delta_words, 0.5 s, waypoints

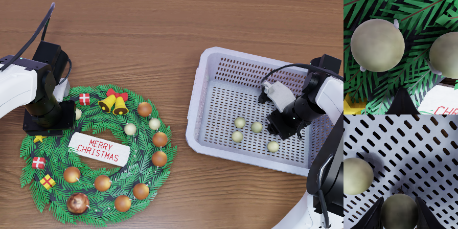R 348 802 337, -9 99 10, 82 2 57, 27. L -166 803 302, 10 99 -4, 99 -10 6, 0. Camera 833, 10 91 41, 99 -11 0

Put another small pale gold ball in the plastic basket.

R right 1 up 4 tipaway 0 open 15 L left 3 down 13 near 2 tipaway 0
